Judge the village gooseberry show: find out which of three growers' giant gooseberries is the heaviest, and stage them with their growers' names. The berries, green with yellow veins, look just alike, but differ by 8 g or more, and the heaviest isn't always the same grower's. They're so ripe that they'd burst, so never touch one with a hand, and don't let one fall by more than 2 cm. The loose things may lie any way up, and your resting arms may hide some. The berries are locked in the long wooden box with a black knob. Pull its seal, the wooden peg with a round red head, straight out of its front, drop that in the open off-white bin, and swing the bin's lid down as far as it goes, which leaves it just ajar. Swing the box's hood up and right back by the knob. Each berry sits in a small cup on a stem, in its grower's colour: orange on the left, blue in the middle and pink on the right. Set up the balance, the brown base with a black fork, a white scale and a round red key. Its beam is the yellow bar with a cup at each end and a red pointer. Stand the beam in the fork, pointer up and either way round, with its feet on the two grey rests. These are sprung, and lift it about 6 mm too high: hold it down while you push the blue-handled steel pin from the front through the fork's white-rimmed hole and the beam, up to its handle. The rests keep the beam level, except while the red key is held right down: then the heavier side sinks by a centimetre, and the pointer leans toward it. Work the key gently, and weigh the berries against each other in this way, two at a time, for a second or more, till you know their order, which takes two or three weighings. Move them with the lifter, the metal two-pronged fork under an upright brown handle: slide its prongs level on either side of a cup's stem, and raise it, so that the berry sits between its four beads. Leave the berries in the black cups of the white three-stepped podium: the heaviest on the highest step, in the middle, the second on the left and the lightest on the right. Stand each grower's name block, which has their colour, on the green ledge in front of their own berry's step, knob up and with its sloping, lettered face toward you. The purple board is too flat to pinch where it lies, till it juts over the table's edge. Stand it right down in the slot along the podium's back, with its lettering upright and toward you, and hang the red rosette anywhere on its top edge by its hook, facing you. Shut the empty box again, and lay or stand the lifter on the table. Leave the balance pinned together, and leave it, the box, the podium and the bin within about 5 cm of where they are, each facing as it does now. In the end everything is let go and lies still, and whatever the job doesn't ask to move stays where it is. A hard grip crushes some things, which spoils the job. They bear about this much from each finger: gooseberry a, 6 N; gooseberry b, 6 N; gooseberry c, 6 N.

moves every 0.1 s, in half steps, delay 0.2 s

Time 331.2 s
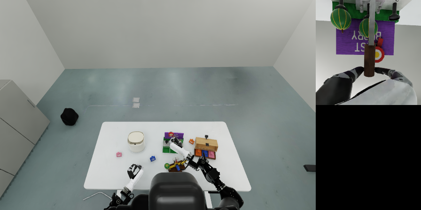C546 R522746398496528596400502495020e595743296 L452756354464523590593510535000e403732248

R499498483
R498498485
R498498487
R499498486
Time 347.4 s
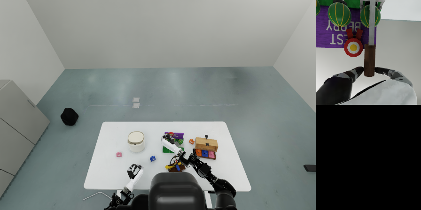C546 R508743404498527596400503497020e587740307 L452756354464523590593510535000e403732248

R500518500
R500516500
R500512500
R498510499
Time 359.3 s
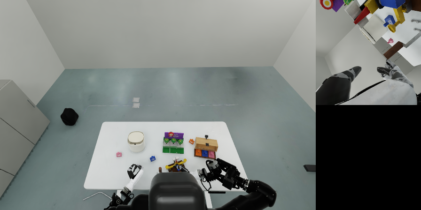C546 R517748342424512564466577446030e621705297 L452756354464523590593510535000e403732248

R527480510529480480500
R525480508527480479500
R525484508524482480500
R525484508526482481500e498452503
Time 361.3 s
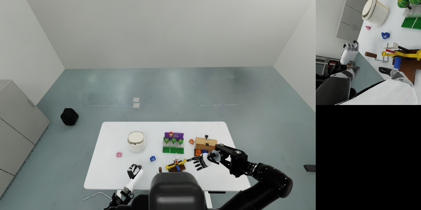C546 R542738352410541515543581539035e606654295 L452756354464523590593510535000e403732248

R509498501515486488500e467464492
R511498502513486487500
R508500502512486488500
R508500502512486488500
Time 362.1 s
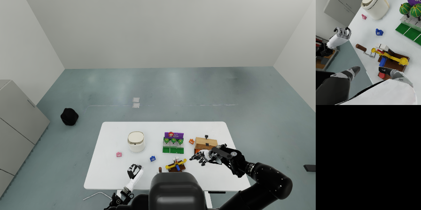C546 R547737355416553508546565561035e600647293 L452756354464523590593510535000e403732248

R499502494
R498502496
hold
hold
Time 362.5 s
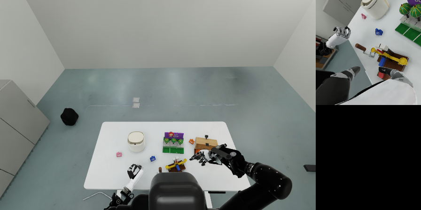C546 R547738355416553507546564561035e599646293 L452756354464523590593510535000e403732248

R509500505508490491505
R516500512518480483505
R519500514521478480500
R519502514521478480500
R519502514521478480500
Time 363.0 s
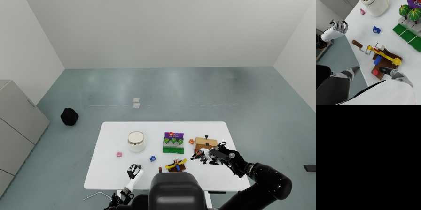C546 R550738357421561504544552573037e599646293 L452756354464523590593510535000e403732248

R519502514520478479500
R520504517520478479500
R519504519521476478500
R520506517520476479505
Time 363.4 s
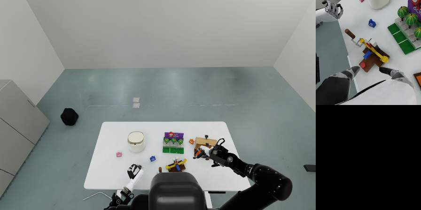C546 R554738361431572502537533587037e598645292 L452756354464523590593510535000e403732248

R520506517520478479505
R522508518520478479500
R519510519518476478500e509510508
R519510519518478478500e510512511
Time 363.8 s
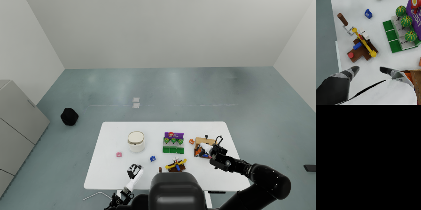C546 R558738366443582503525513596039e597645293 L452756354464523590593510535000e403732248

R518508520519478481500
R521512520517478480500
R522514521516478477500
R522512521516478477500
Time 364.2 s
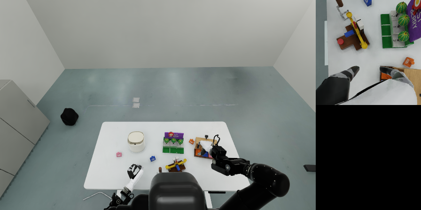C546 R562740370456589507508496600039e597646295 L452756354464523590593510535000e403732248

R523512524516478477500
R523512528517478475500
R523512528517478475500
R525514527516476477500e501516522
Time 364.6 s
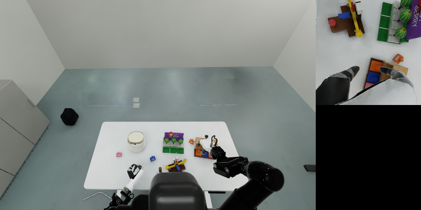C546 R565742375470595512489484598039e595647299 L452756354464523590593510535000e403732248

R527514528515476476500e508520521
R528514531516480477500
R525512532517480475500
R526516530514478473500
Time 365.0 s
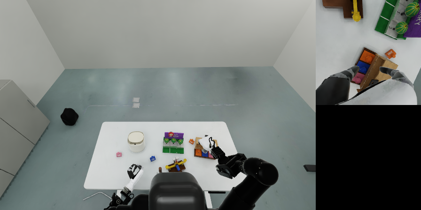C546 R569744380483597520467475591039e594650304 L452756354464523590593510535000e403732248

R525516532514478473500e520528517
R527516533514478473500e529534513
R528514534515480476500
R528514534515478476500
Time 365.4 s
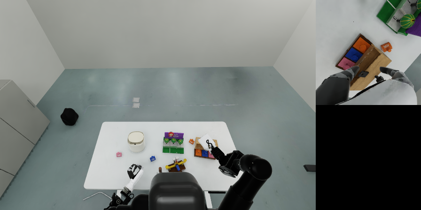C546 R573748386498596528446475581039e594654309 L452756354464523590593510535000e403732248

R527516533514478473500e513530517
R527518536512478472500e520534513
R527516536513480475500
R530516535512480472500
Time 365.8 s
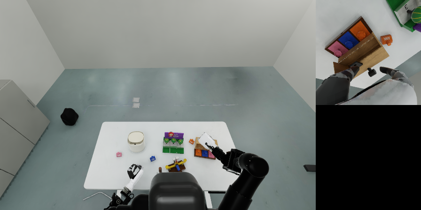C546 R576750391508592537430479568039e595659312 L452756354464523590593510535000e403732248

R526518535511478471500
R525518536511478471500e518534509
R525518536511478471500e526538504
R530514535508484475500
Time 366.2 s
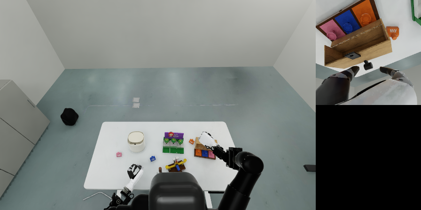C546 R580755399520585548414491551039e596665317 L452756354464523590593510535000e403732248

R526514530507486476500
R516510524505486480500e507522507
R514508520505490484500e512520500
R516502519505494489500
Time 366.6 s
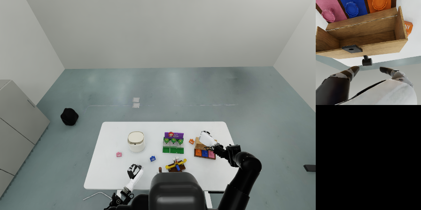C546 R583758404527579555408504539039e598670319 L452756354464523590593510535000e403732248

R516504517505494489500
R509504515505492489500
R510504511502494492500
R510502511502496492500
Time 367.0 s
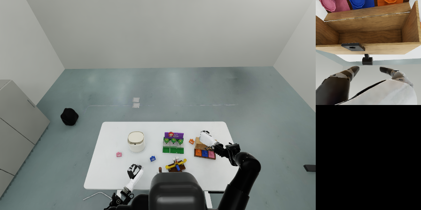C546 R586759407530575559407510535039e598673319 L452756354464523590593510535000e403732248

R511502513502496489500
R508502510502496492500
R506500506
R505498503
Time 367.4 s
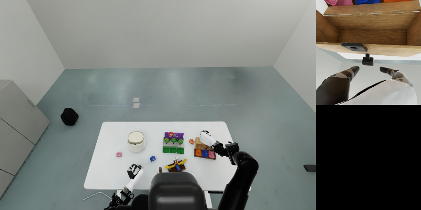C546 R586760408532573560406515532039e597674321 L452756354464523590593510535000e403732248

R504496505
R502496504
R504496505
R502498504
hold
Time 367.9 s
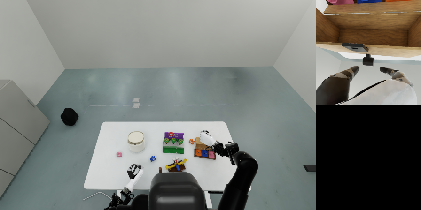C546 R587760409532573561406515532039e597674321 L452756354464523590593510535000e403732248

hold
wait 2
R504506505
R507514511
R508522517
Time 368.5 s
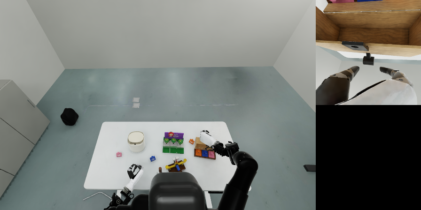C546 R587760409533572561406515532039e597676321 L452756354464523590593510535000e403732248

R509528520
R507522516
R502514508
R500506504499500502495
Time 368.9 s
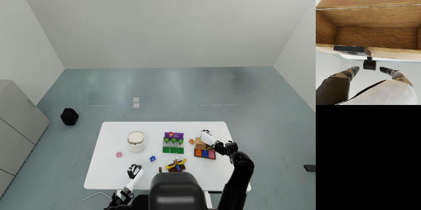C546 R590764413533572561406515532039e596680323 L452756354464523590593510535000e403732248

R497504501499500502495
R497500501500500500491
R497500501500500500491
R498500499500500500491
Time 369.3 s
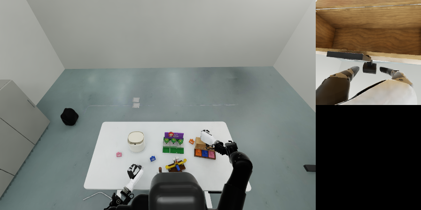C546 R590765413532573561406515532034e596682324 L452756354464523590593510535000e403732248

R498500499500500500491
R498500499500500500491
R499502497500500500491
R499502497499500502495
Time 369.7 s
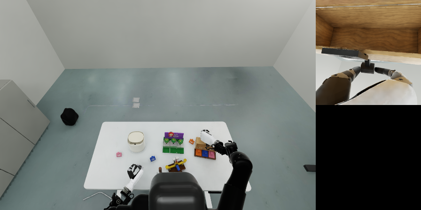C546 R590765414532572561406515532024e596682324 L452756354464523590593510535000e403732248

R499502497499500502495
R499496494497500501495
R498490492494500501505
R495480481490500501500
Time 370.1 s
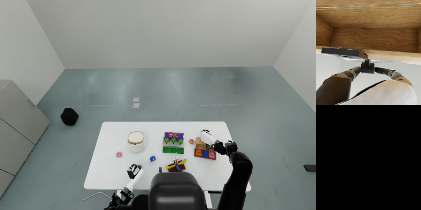C546 R590765413532573561406515532024e596680323 L452756354464523590593510535000e403732248

R493472472487500502500
R492468463485500502500
R492466455483500504500
R491470450482498506500e527458460
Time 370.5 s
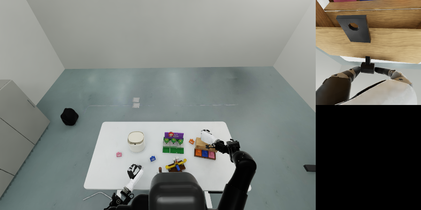C546 R588760408532578554406516531024e598674320 L452756354464523590593510535000e403732248

R490476447482498506500e531466458
R491484445483502504500
R492490444482502503500
R492498444482500503500
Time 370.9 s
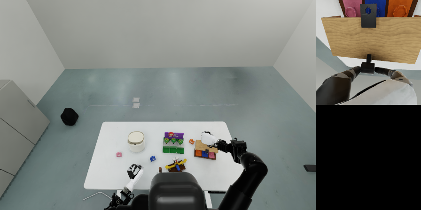C546 R586755397529585543406517528023e602666313 L452756354464523590593510535000e403732248

R492504444483500504500e524492468
R493512446483500504500e528500470
R494516449483502504500
R499510471490502501500
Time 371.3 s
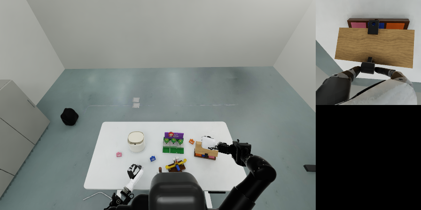C546 R584756385526591532405519525023e604663308 L452756354464523590593510535000e403732248

R499512478492500502500
R497516475490500501500
R497518475490502501500e515512491
R498518480492502502500e517516492
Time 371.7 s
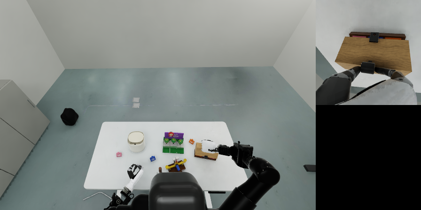C546 R583759379525594525405519524023e606663306 L452756354464523590593510535000e403732248

R499516486493500503500
R500514488
R501508494497502501500
R500510493496502500500
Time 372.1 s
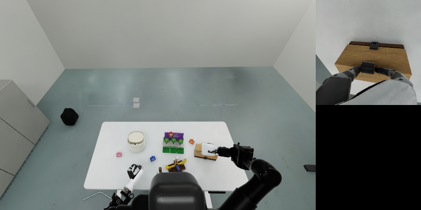C546 R582762376524595520405520523023e608665306 L452756354464523590593510535000e403732248

R501512491494500501500
R500510493e511512497
R501506498e512512496
R503504499499502502500
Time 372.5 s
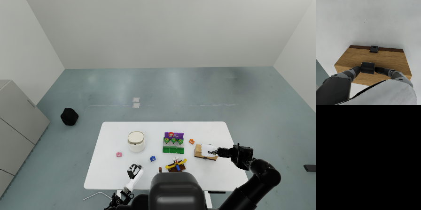C546 R582764374524596517405520522023e608666306 L452756354464523590593510535000e403732248

R503502499498502499521
R503502499498502499521
R502502501500500500511
hold
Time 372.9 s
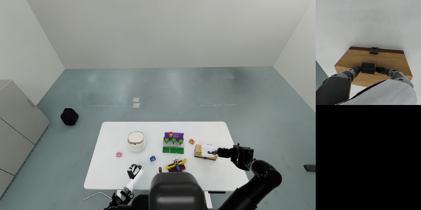C546 R582765374524596516405520523034e609667305 L452756354464523590593510535000e403732248

hold
hold
hold
hold
hold
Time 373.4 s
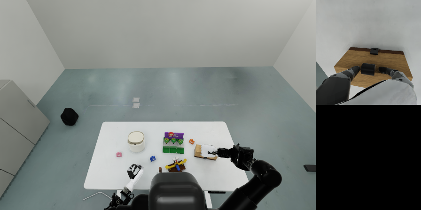C546 R582765374524596516405520523035e609667305 L452756354464523590593510535000e403732248

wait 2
R497486498
R491472495
R489464491
R490464489
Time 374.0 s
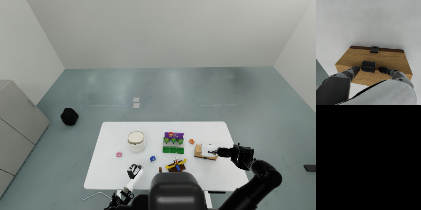C546 R581762374524596517405520523035e609666304 L452756354464523590593510535000e403732248

R493480493
R496494495
R499502494
R499502494
